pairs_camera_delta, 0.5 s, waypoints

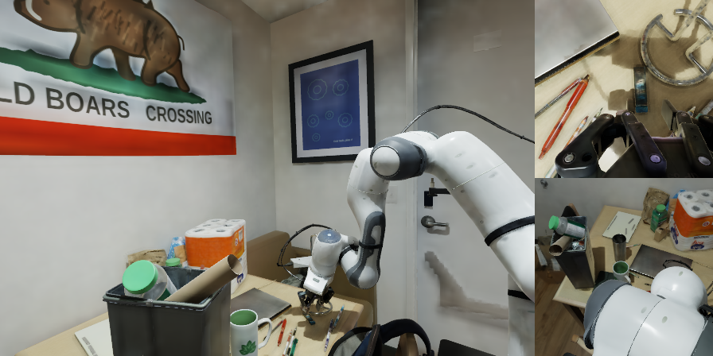R 170 492 975, -8 90 44, 97 -4 25, 40. Camera 602, -3 -100 -5

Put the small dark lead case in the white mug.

position x=-1 y=+40 z=+3 rotation rx=+0.1 ry=-1.6 rz=-0.4 grip=-1
